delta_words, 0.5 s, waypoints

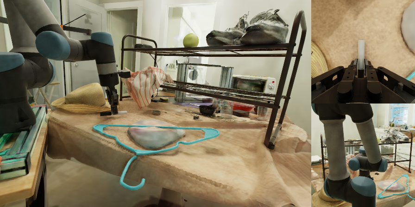R -163 194 669, 16 98 9, 46 1 -89, 14. Camera 232, 2 23 97, 100 -8 0

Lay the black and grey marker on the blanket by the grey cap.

R left 1 down 7 away 1 close 14
